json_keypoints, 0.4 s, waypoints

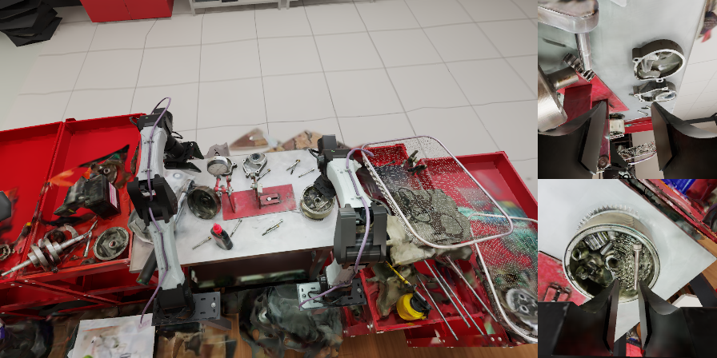R 301 -255 105, 15 -23 -96, -82 -57 0, 21. L 475 186 112, 4 -24 -97, 97 -21 10, 50. Camera -130 -44 974, 51 -2 -86, -9 -100 -3
{"right": {"points": [283.0, -227.5, 220.1, 318.1, -242.7, 104.5, 284.4, -266.3, 104.7]}, "left": {"points": [470.0, 215.8, 228.7, 509.4, 179.1, 115.9, 441.3, 193.8, 109.0]}}

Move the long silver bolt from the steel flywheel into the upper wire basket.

{"right": {"points": [278.0, -232.3, 179.1, 310.4, -247.4, 62.6, 275.7, -271.6, 63.7]}, "left": {"points": [471.5, 215.7, 226.3, 511.3, 179.1, 113.5, 442.7, 193.9, 106.6]}}
